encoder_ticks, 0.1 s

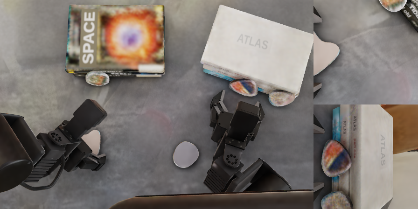R joints 9 -20 46 -88 -34 -11 -59, 361 -160 24, 81 -31 -50, -36 -93 0, 77. L joints -25 59 -73 -113 57 45 16, 271 194 3, 23 -26 -94, -73 -68 1, 89. Camera 154 38 911, 22 -1 -98, -2 -100 0
2150,1819,2573,1052,1657,1925,1382,77,1764,2724,1213,758,2702,2559,2231,89

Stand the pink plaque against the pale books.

2148,1817,2576,1052,1655,1923,1380,76,1763,2731,1215,748,2707,2562,2237,86
